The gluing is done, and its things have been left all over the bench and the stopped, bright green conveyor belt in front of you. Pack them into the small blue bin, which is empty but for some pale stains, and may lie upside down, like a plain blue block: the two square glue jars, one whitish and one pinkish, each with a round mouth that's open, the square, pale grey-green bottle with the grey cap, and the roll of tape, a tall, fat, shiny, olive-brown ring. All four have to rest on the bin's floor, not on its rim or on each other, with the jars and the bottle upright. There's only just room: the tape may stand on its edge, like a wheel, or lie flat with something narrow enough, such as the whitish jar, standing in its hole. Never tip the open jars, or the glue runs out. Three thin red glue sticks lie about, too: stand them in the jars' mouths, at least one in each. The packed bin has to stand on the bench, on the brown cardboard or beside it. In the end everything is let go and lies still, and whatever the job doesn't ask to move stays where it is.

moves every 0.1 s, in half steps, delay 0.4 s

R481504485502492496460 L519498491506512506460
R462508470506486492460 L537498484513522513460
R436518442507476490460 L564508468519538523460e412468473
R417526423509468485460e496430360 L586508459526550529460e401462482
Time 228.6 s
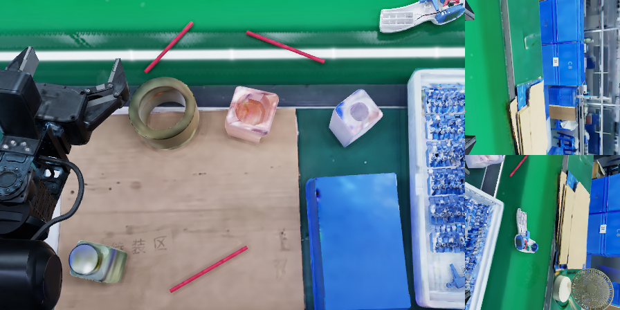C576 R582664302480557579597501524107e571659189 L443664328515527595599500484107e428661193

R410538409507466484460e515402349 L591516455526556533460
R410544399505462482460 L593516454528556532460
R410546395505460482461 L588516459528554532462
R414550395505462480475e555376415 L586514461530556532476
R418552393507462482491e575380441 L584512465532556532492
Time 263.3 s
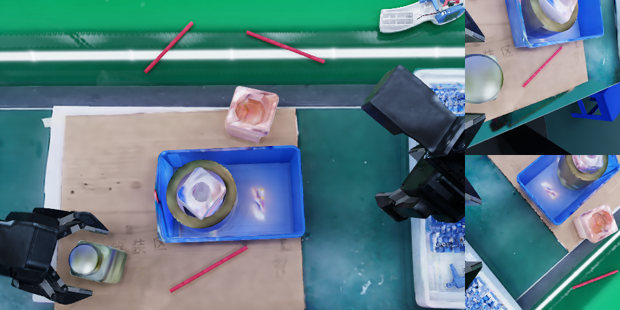C576 R540669283478596515563502577062e619599250 L444691261563577487480500402070e367596216

L500500500500500500487
L504474502
L506450504
L531422520504496498490
L552410533504494500490
L579408545504494500490
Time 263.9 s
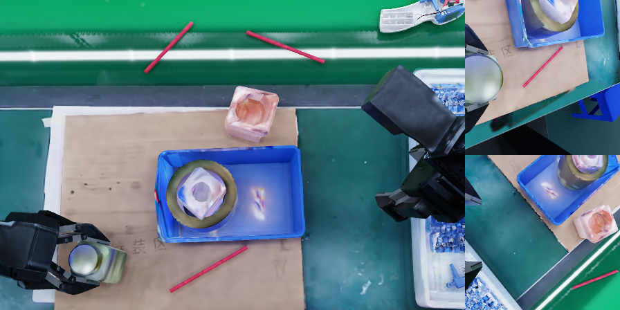C576 R540669283478596515563502577062e619599250 L444691261563577486480499402048e367596216

L591412553504492500490
L601426556506492498490
L606438560506492500490
L612458562504492502490
L616472565504492500490
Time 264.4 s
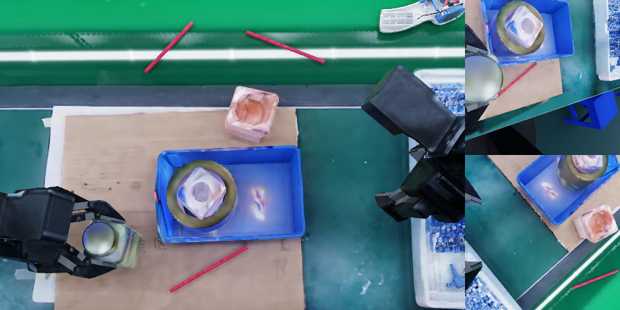C576 R540669283478596515563502577062e619599250 L456672267563577490487498401048e368594218

L614492565504492500490e576524630
L614506565504490500490e587540617
L603526548500490498490
L582540539498492498490
L547548523
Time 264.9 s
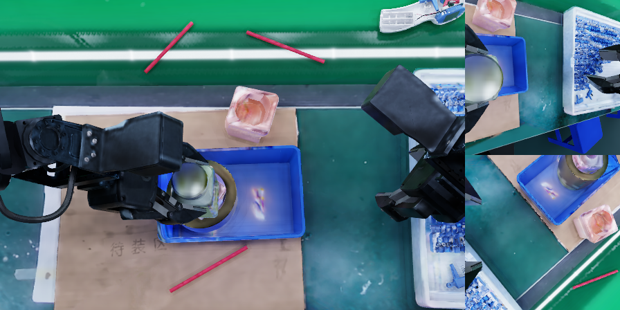C576 R540669283478596515563502577062e619599250 L483662282564577498497500400048e377592249

L525546511
L508530502
L504510498
hold
hold
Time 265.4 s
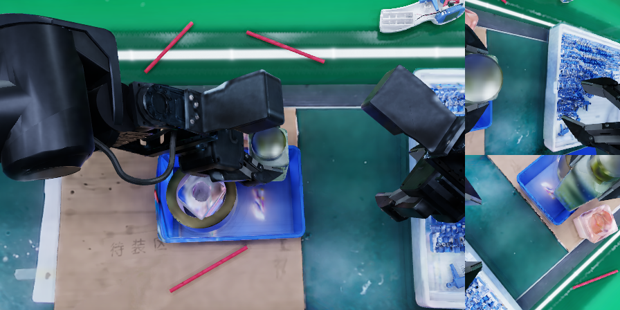C576 R540669283478596515563502577062e619599250 L503670293564577503504501400048e394601268

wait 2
L500512500
L500526500
L498538498
L498542498
L498546496
L498552494
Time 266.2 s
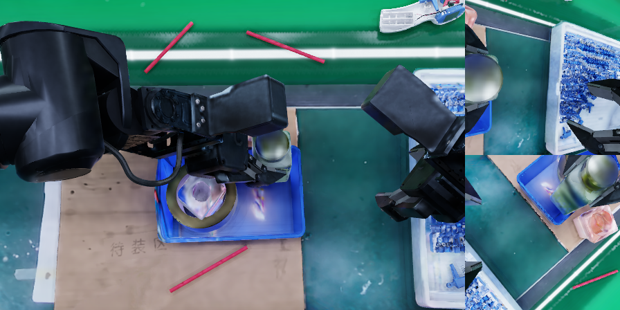C576 R540669283478596515563502577062e619599250 L504673294564576503504501400048e395603268

L498544494
L500536496
L500528498e502522494
L500526496e500522492
L500512498500498498514
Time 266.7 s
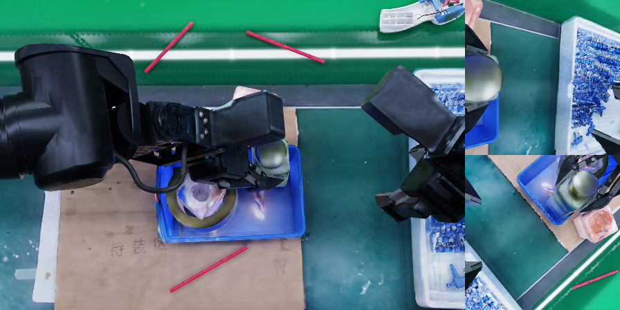C576 R540669283478596515563502577062e619599250 L504684294564576503504501400048e396608268

L500502498500500498511
L498500500500500500509
hold
hold
hold
